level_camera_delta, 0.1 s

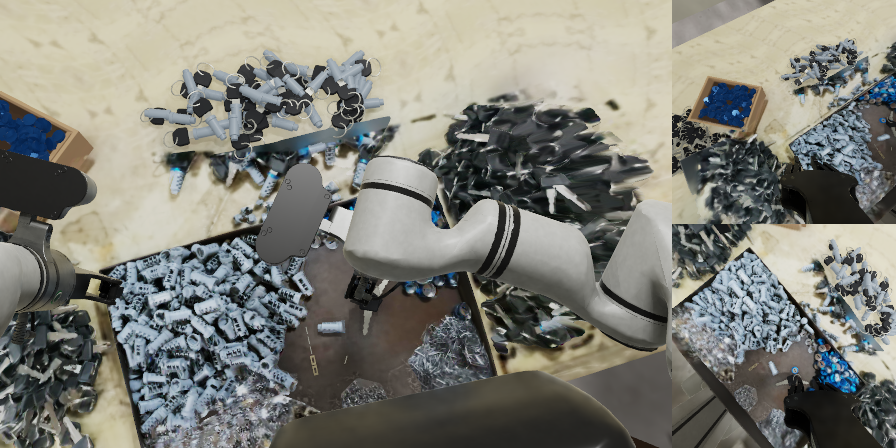R 35 951 166, -3 100 3, 38 -1 93, 23. L -259 908 147, 4 99 15, 96 0 -27, 24. Camera 1016, 0 97 23, 100 0 0

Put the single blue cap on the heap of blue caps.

R494503495499498499499 L500500500500500500499
